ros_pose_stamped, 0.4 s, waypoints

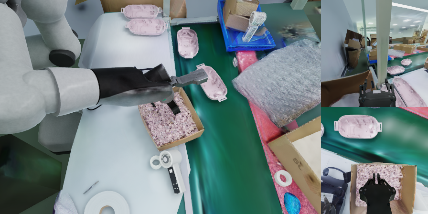R 451 -334 45, 32 11 -94, 33 -95 0, 9. L 366 320 166, 93 -28 -24, -29 -96 0, 69. Camera 366 -714 790, 3 46 -89, 100 -7 -1
right_pose: {position: {x: 0.4513, y: -0.3342, z: 0.0448}, orientation: {x: -0.972, y: -0.163, z: -0.170, w: 0.027}}
right_gripper: {position: 0.0085}
left_pose: {position: {x: 0.3660, y: 0.3201, z: 0.1656}, orientation: {x: 0.778, y: -0.115, z: 0.612, w: 0.091}}
left_gripper: {position: 0.0694}

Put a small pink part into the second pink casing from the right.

right_pose: {position: {x: 0.4538, y: -0.3337, z: 0.0706}, orientation: {x: -0.971, y: -0.163, z: -0.174, w: 0.028}}
right_gripper: {position: 0.0000}
